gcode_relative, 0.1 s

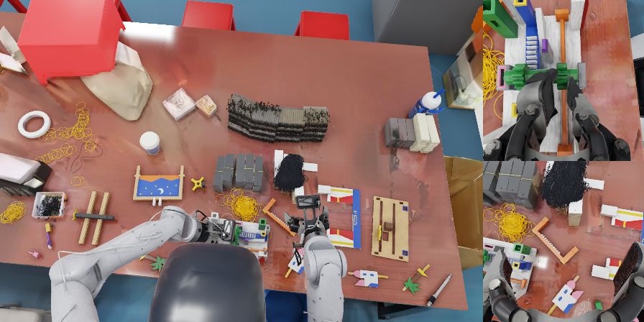R 459 -235 239, 79 13 -59, 16 -99 -1, 121. L 375 -1 82, -2 -75 -66, -100 7 -5, 10. Camera 58 -50 1396, 44 2 -90, 8 -100 1

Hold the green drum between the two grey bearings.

T2 G91 G1 X-0.1 Y0.2 Z-1.7 A0.1 B1.4 C0.0 S0.0
